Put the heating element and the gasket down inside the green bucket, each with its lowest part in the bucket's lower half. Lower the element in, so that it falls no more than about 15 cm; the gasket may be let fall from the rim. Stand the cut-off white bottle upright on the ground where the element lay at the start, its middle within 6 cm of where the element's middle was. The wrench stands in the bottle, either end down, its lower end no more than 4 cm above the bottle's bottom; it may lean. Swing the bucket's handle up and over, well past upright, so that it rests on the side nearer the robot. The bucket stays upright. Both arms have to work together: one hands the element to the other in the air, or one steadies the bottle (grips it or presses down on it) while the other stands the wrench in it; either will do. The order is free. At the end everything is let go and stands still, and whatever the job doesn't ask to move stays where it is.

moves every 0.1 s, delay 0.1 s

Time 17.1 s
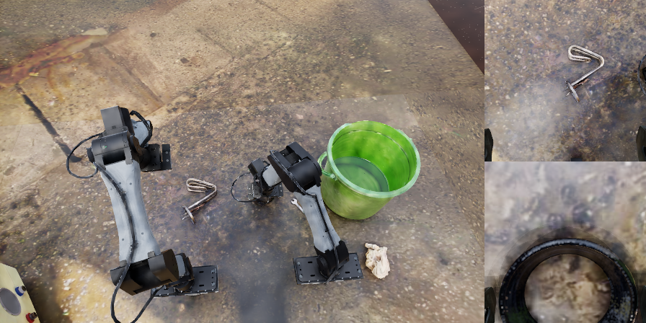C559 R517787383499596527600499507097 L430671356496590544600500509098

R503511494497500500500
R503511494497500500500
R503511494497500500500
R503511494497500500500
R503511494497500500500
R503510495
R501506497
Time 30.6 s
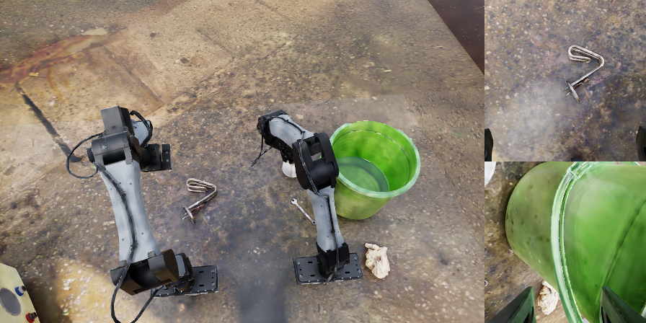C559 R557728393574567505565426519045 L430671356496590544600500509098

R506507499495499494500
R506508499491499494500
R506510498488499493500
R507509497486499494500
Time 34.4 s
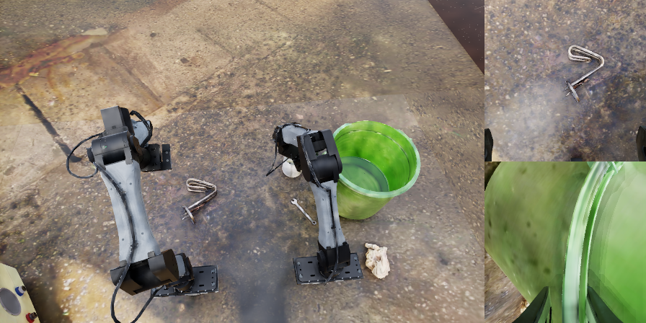C559 R572744391579561497559426531021 L430671356496590544600500509098

R498495501502500501494
R498495500502500501494
R497496500502500502494
R496497500502500502494
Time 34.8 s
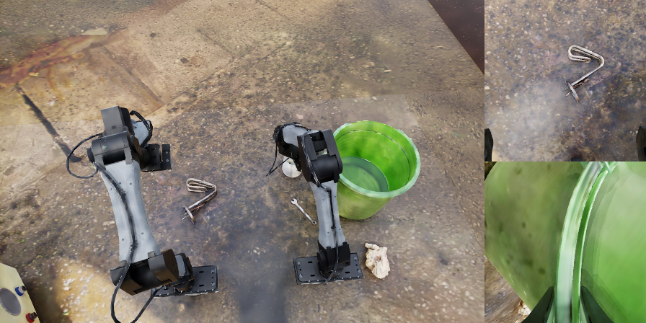C559 R572744392579561497558425531016 L430671356496590544600500509098

R496497500502500502495
R496497500502500502495
R494490505506502503507
R492484510510505504500
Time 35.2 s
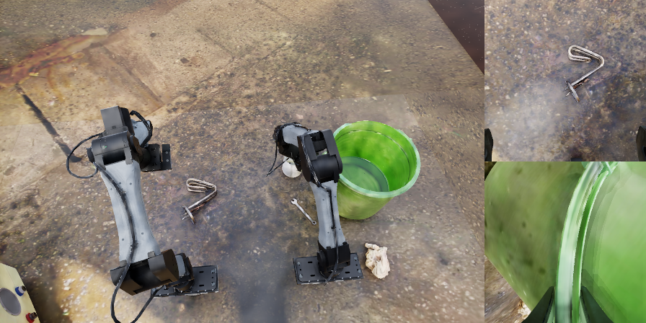C559 R572744392579561497558425531016 L430671356496590544600500509098

R490471516516508505500
R488459521521512506500
R490461518519510505500
R492455515521511506500
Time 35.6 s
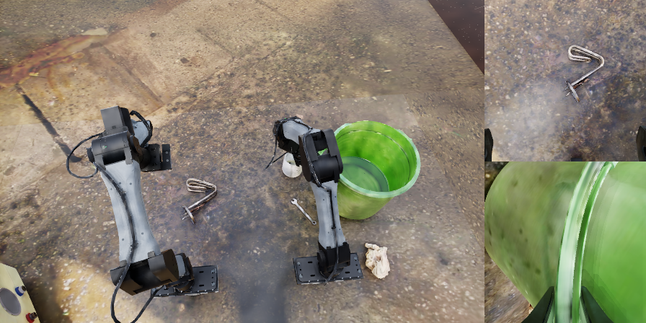C559 R570738396576565498564425517016 L430671356496590544600500509098

R493451512522511506500
R495456509519510505500
R496451505520511506500
R498449501521513507500
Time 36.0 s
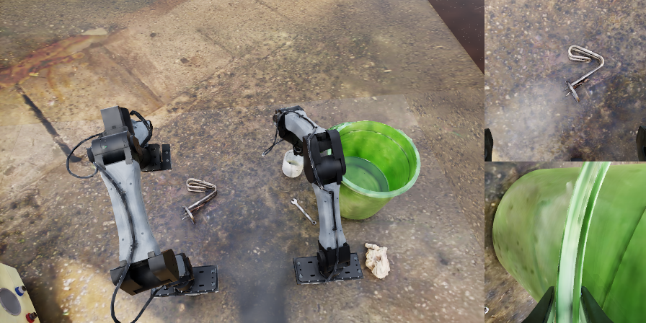C559 R568729400572569503569428500016 L430671356496590544600500509098

R500445496523515509500
R502440492525517510500
R504442486524518510500
R507446481522519511500
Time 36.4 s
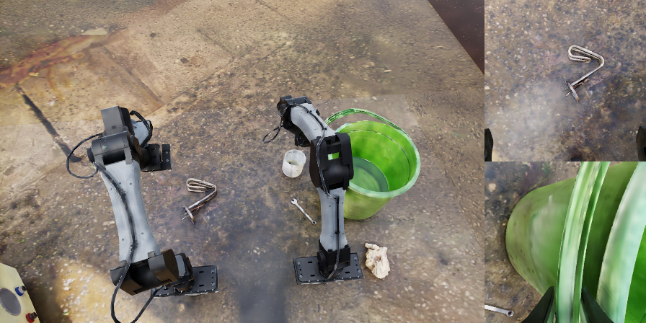C559 R568715400565575510575438475016 L430671356496590544600500509098

R509452476521520511500
R511457472520521511500
R512462468519522511500
R513467466518523511500
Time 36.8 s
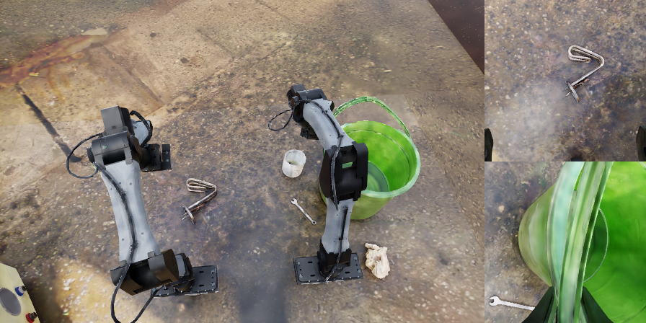C559 R569703396559579516576453455016 L430671356496590544600500509098

R514473464518523511500
R515478462517524511500
R515483461517524511500
R515487463516524511500
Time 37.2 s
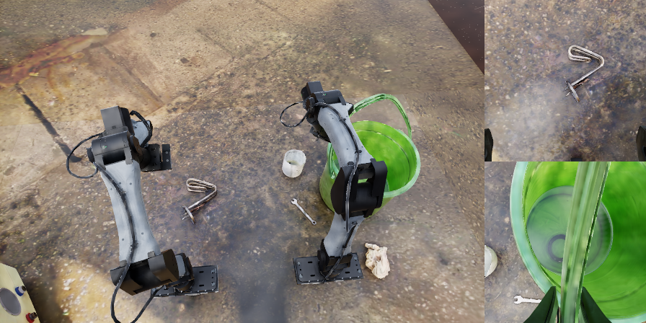C559 R574693385552583519567474430014 L430671356496590544600500509098

R514491464516524511507 L502511502500504500495
R513492467518524510500 L503522504499507500495
R511494470517522510500 L505534507499512499494
R510496474517519509507 L506538511501515499494
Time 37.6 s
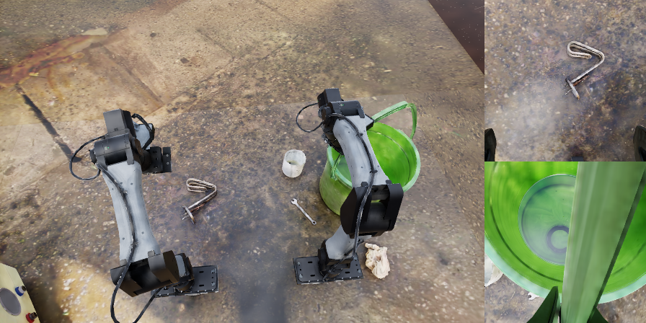C559 R579692374548586520551491414012 L430677355499592540600499505093

R508497479515516508500 L506535513503516499494
R508500480514515507500 L507534515504517499494
R508501480513515507500 L507533516505518499494
R509502479513516507500 L507536516505518499494
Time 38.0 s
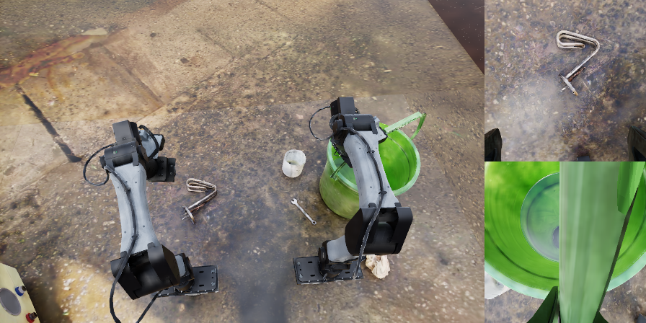C559 R581692368545586524540505408012 L432690357506592538600497492085

R506502485510512505500 L505524513505514499494
R506504485510512505500 L505525514505514499494
R507505483510512505500 L506529515504515499494
R508508479511514507500 L507541514502517498494
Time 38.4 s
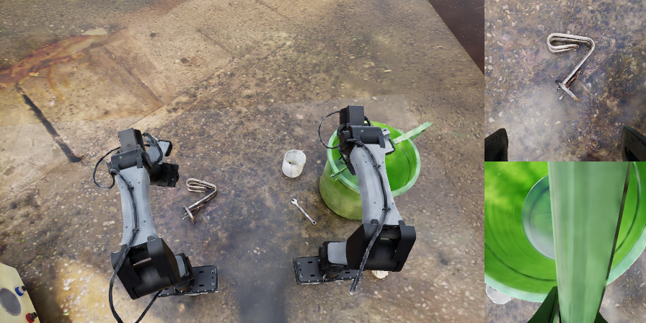C559 R584693363542586528527517405012 L434701360512592538597497477076

R506506485509511505500 L506531511501513498494
R506508484508512505500 L506530513502514498494
R507511482509513506500 L506531514503515498494
R509514478510516507500 L508541513502517497494
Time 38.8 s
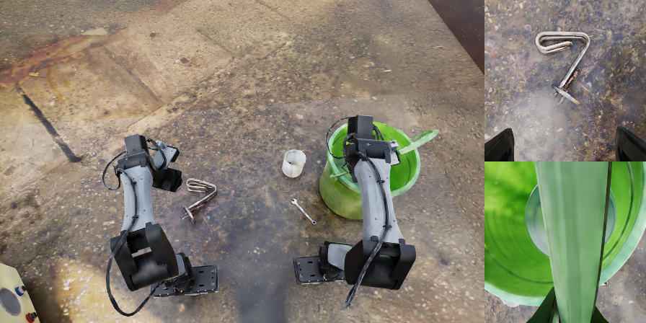C559 R585694359540586532519527406012 L435710362517592535594496467068

R507512483507513506500 L507532509501513497494
R507514483507513506500 L507530510503514498494
R508518481508515507500 L507531512504515498494
R508521478508516507500 L508535510502515497494
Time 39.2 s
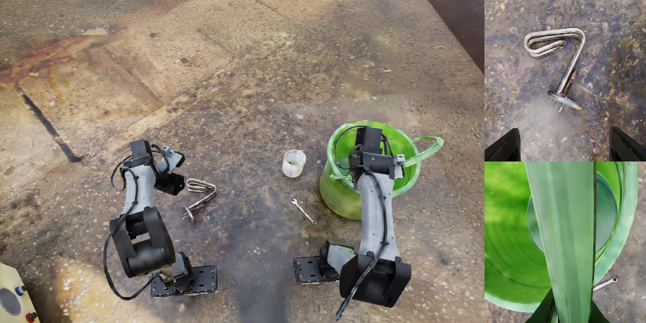C559 R588698354538585537505538408014 L436722365523592532588495454059

R509527477510518509500 L509539509500516497494
R509533477512520510507 L510537510501516497494
R509541476513522511500 L511538510502517497500
R508544480514522511500 L511541509502517496500
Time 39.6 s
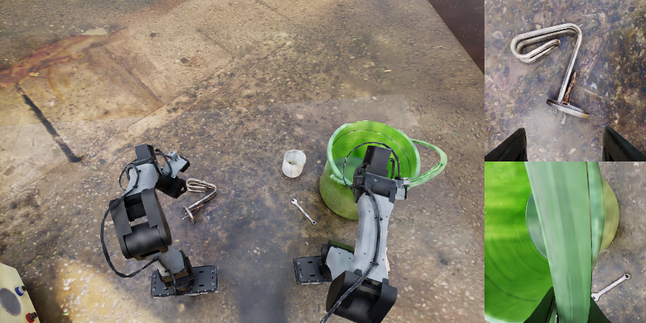C559 R591706347538583542484550415015 L437735367528592527582492443051

R504533488509515508500 L510528506502514497500
R502531493508513508500 L511530507502514497500
R501532495508512508500 L513532507502515497500
R500538494509513509500 L514541507500516496500
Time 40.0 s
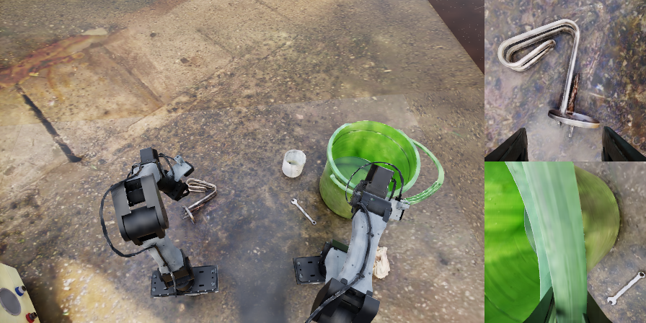C559 R593715344538581544468557424015 L438745370531592524574492433051

R498541498510512509500 L515544506499515496500
R496540502510511509500 L515539508501514496500
R495537503509510508500 L514531511503512496500
R496525503506506506500 L510517511504508497500
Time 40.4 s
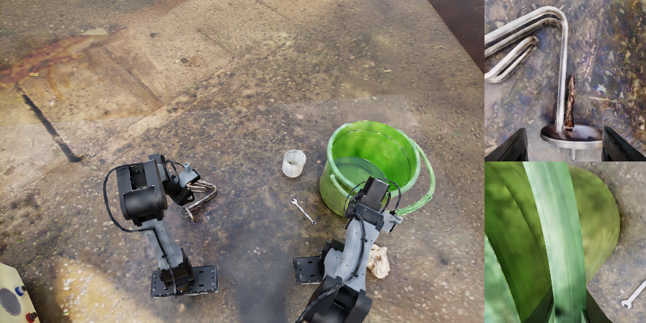C559 R593726344538579547455561434015 L441758370535592516566488425051

R495521504505505505500 L510513511503505497500
R495520504504505505500 L510511509503504497500
R495521505504505505500 L512514506501503496500
R495519504503504504500 L511514503500503496500
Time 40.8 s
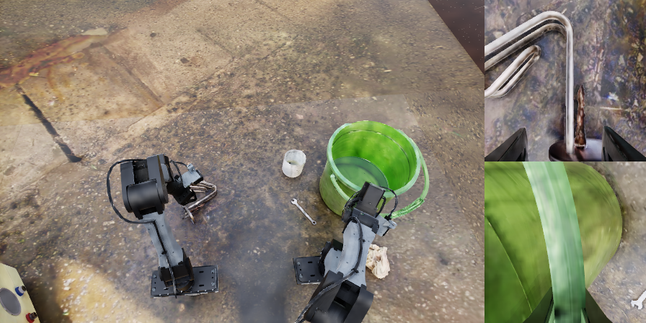C559 R593731345538578549449562440015 L442763373536592517562491422051

R495516504503504503500 L511511502500502496500
R496512502502503502500 L509507502500501496500
R496511502502502502500 L509506502500501496500
R495511503502502502500 L510508500499501496500
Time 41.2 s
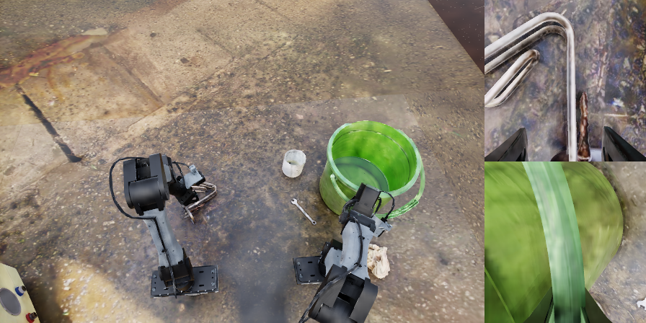C559 R592735346538578550446562444015 L444766374536592518561492421051

R495513503502502502500 L511510499498501496500
R495513503502502502500 L511510499498501496500
R495510502501502502500 L509507499498500496500
R496507501 L507504499499499496500
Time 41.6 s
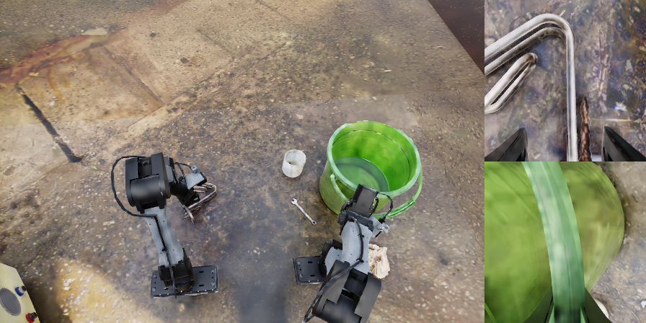C559 R592738348538577551443563447015 L445769374536592518560492420051

R496505500 L507502499498499496500
R496505499 L507502498498500496500
R496504499 L507502497498500496500
R496504499 L507503497498500496500
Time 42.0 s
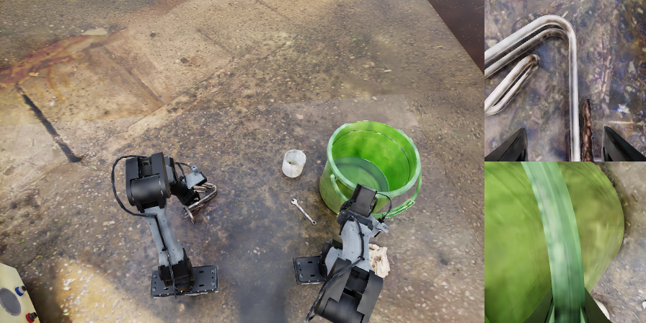C559 R592738348538578551443562447015 L445769375536591519560492421051

R496504499 L507503497498500496500
R496504499 L507503496497500496500
R496505499 L507503496497500496500
R496504499 L507503496497500496500
R496504499 L507503496497500496500
